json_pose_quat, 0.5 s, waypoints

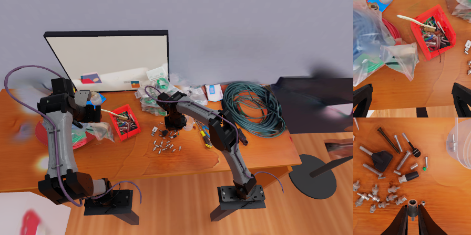R 316 -6 91, -1 1 -100, 11 -99 -1, 11. L 272 359 297, 44 0 -90, 0 -100 0, 90. Camera -199 16 977, 56 -3 -83, -4 -100 1
{"right": {"position": [0.316, -0.006, 0.091], "rotation": [0.003, -0.998, -0.055, 0.003], "gripper": 0.011}, "left": {"position": [0.272, 0.359, 0.297], "rotation": [0.001, 0.974, 0.002, 0.225], "gripper": 0.090}}

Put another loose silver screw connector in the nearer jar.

{"right": {"position": [0.387, -0.082, 0.117], "rotation": [0.001, -0.990, 0.140, 0.003], "gripper": 0.000}}
